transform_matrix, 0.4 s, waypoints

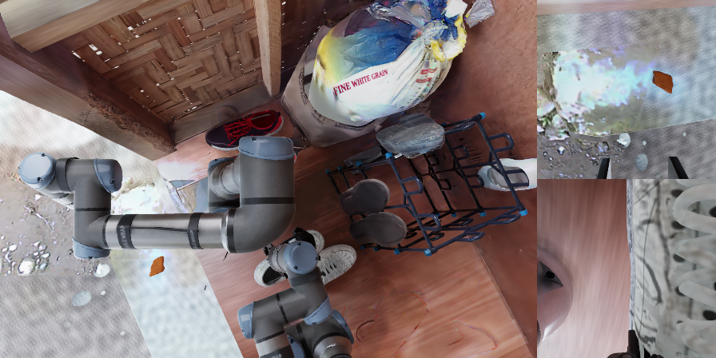R 82 57 180, -27 -4 -96, 19 -98 -1, 5. L -311 420 274, -15 -22 -96, -5 -97 23, 43. Camera 143 207 1368, 3 7 -100, 90 -43 0
right matrix: 0.944 0.188 -0.273 0.082 0.184 -0.982 -0.038 0.057 -0.275 -0.014 -0.961 0.180; gripper: 0.005
left matrix: 0.988 -0.053 -0.146 -0.311 -0.085 -0.972 -0.221 0.420 -0.130 0.231 -0.964 0.274; gripper: 0.043

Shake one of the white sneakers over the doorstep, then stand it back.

right matrix: 0.863 0.462 -0.204 -0.048 0.429 -0.883 -0.189 0.023 -0.268 0.075 -0.961 0.198; gripper: 0.000
left matrix: 0.988 -0.053 -0.145 -0.311 -0.084 -0.971 -0.222 0.420 -0.129 0.231 -0.964 0.274; gripper: 0.044
